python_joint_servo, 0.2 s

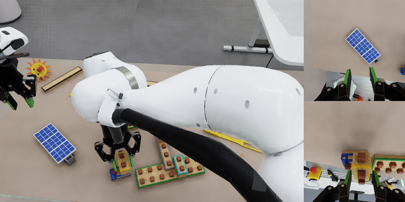R joints 41 31 15 -87 7 91 33, 297 84 65, -46 -19 -87, 37 -93 1, 47. L joints 11 -36 -13 -138 -8 105 -12, 377 368 238, 1 0 -100, 26 -96 0, 42. Camera 7 -29 738, 63 5 -77, 8 -100 0
right.servo_j([0.723, 0.545, 0.257, -1.514, 0.130, 1.594, 0.574])
right.gripper.move(0.047)
left.servo_j([0.188, -0.624, -0.228, -2.402, -0.143, 1.828, -0.203])
left.gripper.move(0.042)

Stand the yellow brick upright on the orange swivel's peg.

right.servo_j([0.721, 0.540, 0.258, -1.529, 0.134, 1.608, 0.568])
right.gripper.move(0.046)
left.gripper.move(0.043)
